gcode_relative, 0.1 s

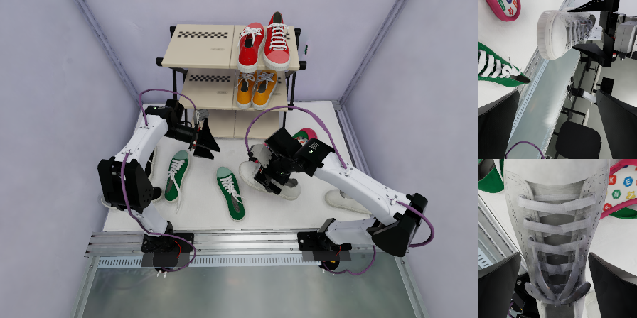R 183 -98 181, 18 40 -90, 89 -45 -2, 79. L 272 110 239, -10 -92 -38, -21 -35 91, 88. Camera -113 16 849, 50 1 -86, -1 -100 -1

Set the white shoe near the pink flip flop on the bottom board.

T1 G91 G1 X0.3 Y1.8 Z0.8 A0.2 B-0.2 C0.6 S38.6
T2 G91 G1 X-1.9 Y-1.8 Z-1.8 A-0.1 B0.6 C0.1 S88.0
